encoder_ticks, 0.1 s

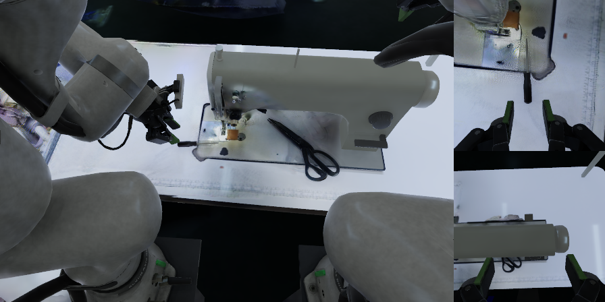R joints -4 -63 -7 -161 -3 127 -4, 351 -289 399, 48 -1 -88, -3 -100 0, 91. L joints 13 -5 -15 -165 -59 150 139, 330 182 67, 4 -40 -92, -99 -11 0, 41. Camera -105 0 723, 51 6 -86, 6 -100 -3
2003,1334,1972,216,2015,3495,2002,91,2201,1994,1882,175,1381,3759,3627,41

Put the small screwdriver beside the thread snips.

2003,1334,1972,216,2015,3495,2002,91,2191,2056,1864,194,1310,3801,3677,42
